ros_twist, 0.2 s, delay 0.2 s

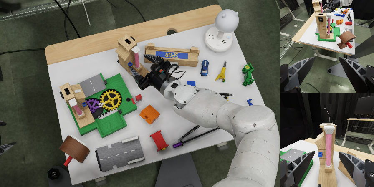R 559 -164 128, 84 45 -30, 47 -88 0, 69. L 390 327 222, 15 -61 -78, -97 -25 1, 69. Camera 83 -37 1230, 31 -8 -95, -26 -96 0

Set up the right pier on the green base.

right_twist: {linear: {x: 0.025, y: 0.021, z: -0.015}, angular: {x: 0.01, y: 0.01, z: 0.02}}
right_gripper: {position: 0.070}
left_twist: {linear: {x: 0.000, y: 0.000, z: 0.000}, angular: {x: 0.00, y: 0.00, z: 0.00}}
left_gripper: {position: 0.070}
